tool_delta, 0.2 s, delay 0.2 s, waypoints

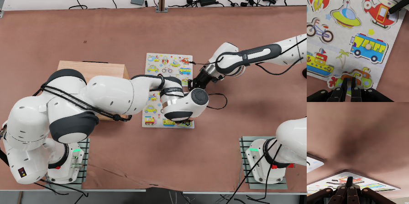R 190 1024 376, -54 64 -54, 70 -1 -71, 0. L 149 995 217, -3 100 -4, 95 4 30, 12. Camera 1041, -2 95 31, 100 2 0

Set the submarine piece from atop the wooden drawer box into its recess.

R513491515501500500500 L501519509495503492488
